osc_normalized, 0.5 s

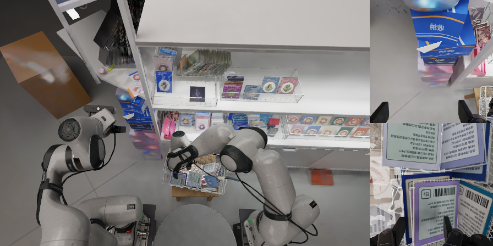R 282 120 58, -37 3 -93, -92 13 37, 54. L 350 405 535, 48 1 -88, -1 -100 -1, 89. Camera -84 42 1379, 49 3 -87, 5 -100 -1

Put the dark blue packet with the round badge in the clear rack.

[-0.004, 0.001, 0.003, -0.001, 0.003, -0.004, -0.21, 0.000, 0.000, 0.000, 0.000, 0.000, 0.000, -1.00]
